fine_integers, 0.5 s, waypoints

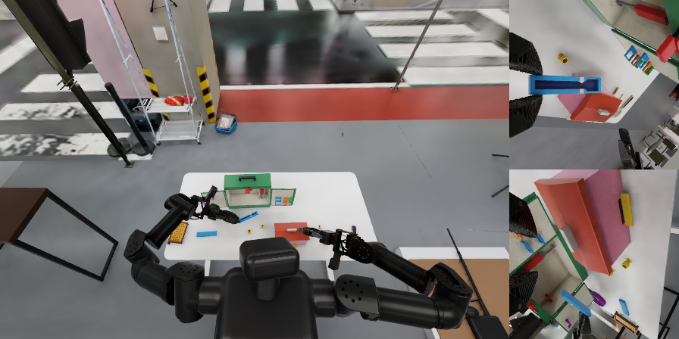R 353 -190 183, 49 72 -49, -32 67 67, 43. L 412 141 150, -8 -87 -50, -79 -25 56, 25. Camera -114 14 1263, 62 3 -79, 2 -100 -2
35280,-19032,18323,-1155,22805,10657,4284,41236,14090,15020,18877,-9747,4679,2527

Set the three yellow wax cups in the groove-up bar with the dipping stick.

34101,-23985,15530,-1367,23751,7696,4448,42584,14642,11454,19717,-11978,5694,1482
